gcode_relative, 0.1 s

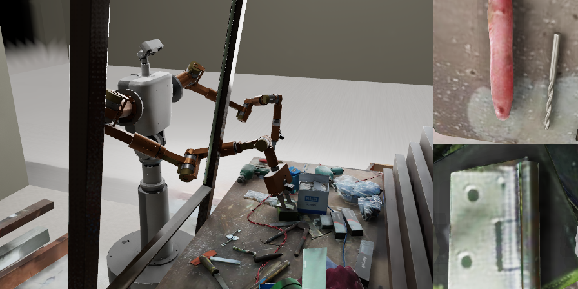R 709 -189 72, 38 -8 -92, -19 -98 0, 50. L 528 389 99, -6 -1 -100, 18 -98 0, 60. Camera 934 -1678 875, -32 88 -34, 94 34 0

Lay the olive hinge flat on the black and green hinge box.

T1 G91 G1 X0.0 Y0.0 Z0.0 A-0.1 B-0.1 C0.1 S50.4
T2 G91 G1 X0.0 Y0.0 Z0.0 A0.0 B0.0 C0.0 S60.3
